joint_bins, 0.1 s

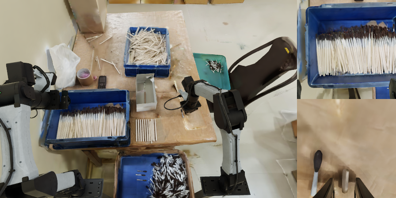R joints 15 130 92 -53 0 -4, 402 -222 18, -2 0 -100, 33 -94 0, 24. L joints 13 76 98 -84 6 11, 270 376 355, 48 0 -88, 2 -100 1, 98. Camera -112 26 950, 55 -2 -84, -2 -100 1

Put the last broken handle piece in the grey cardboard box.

128 127 128 128 128 128 64 128 128 128 128 128 128 255
